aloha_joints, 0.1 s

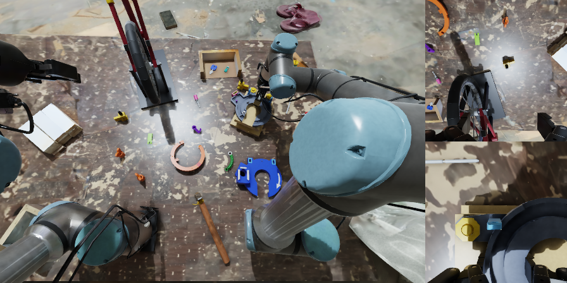R joints 84 -72 109 -128 -89 -70, 560 -225 78, 1 1 -100, -90 44 0, 51. L joints 73 -126 112 -104 -81 -16, 381 373 427, 48 3 -88, -3 100 1, 87. Camera 82 12 780, 36 -3 -93, -1 -100 2
[1.278, -2.191, 1.957, -1.816, -1.409, -0.283, 0.99, 1.473, -1.251, 1.898, -2.227, -1.561, -1.213, 0.58]

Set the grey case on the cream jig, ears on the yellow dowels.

[1.278, -2.191, 1.957, -1.816, -1.409, -0.283, 1.00, 1.473, -1.247, 1.901, -2.231, -1.560, -1.218, 0.13]
